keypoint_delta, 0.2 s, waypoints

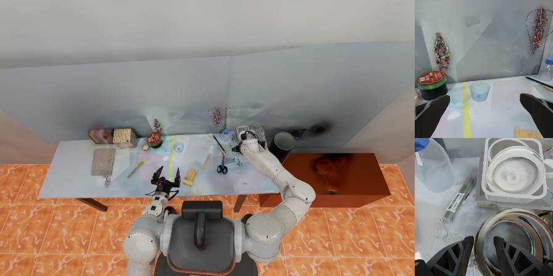R 179 1215 626, -8 87 49, 99 0 16, 26. L -227 1098 443, 16 24 96, 99 -2 -16, 82. Camera 1263, -2 87 50, 100 2 0

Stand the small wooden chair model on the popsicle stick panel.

R501491499494501498503501500
